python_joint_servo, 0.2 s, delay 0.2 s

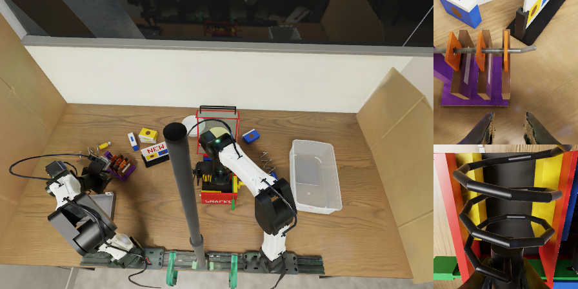R joints 36 105 92 -78 0 -54, 275 -53 145, -3 -2 -100, 100 -1 -3, 20. L joints 47 88 56 -43 44 70, 287 393 123, 63 -33 -71, -46 -89 0, 24. Camera -112 -36 1008, 54 0 -84, 3 -100 2
right.servo_j([0.633, 1.831, 1.613, -1.367, 0.004, -0.939])
right.gripper.move(0.020)
left.servo_j([0.818, 1.530, 0.982, -0.758, 0.765, 1.224])
left.gripper.move(0.024)

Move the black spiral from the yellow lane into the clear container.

right.servo_j([0.358, 1.682, 1.573, -1.445, -0.062, -0.902])
right.gripper.move(0.000)
